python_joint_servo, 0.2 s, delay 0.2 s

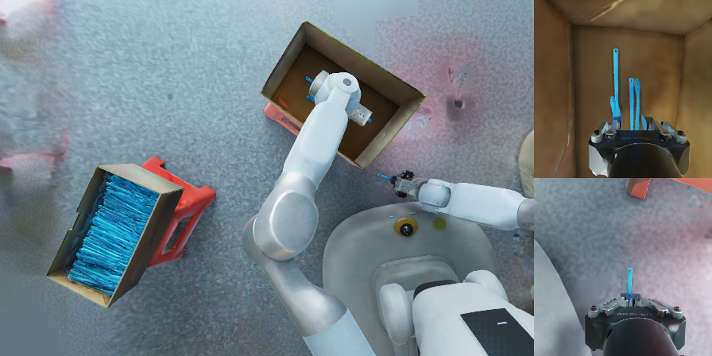R joints -25 77 -84 52 59 -21 9, 263 -27 44, 11 21 -97, 89 -46 0, 6. L joints -25 -70 99 -60 -12 -6 50, 547 166 342, 0 0 -100, -71 70 0, 36. Camera 478 250 1515, -9 11 -99, -19 -98 -10
right.servo_j([-0.434, 1.351, -1.467, 0.899, 1.029, -0.360, 0.160])
right.gripper.move(0.006)
left.servo_j([-0.441, -1.220, 1.724, -1.041, -0.201, -0.105, 0.865])
left.gripper.move(0.036)

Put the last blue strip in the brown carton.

right.servo_j([-0.417, 1.291, -1.433, 1.018, 1.021, -0.405, 0.196])
right.gripper.move(0.000)
left.servo_j([-0.451, -1.216, 1.722, -1.050, -0.204, -0.103, 0.872])
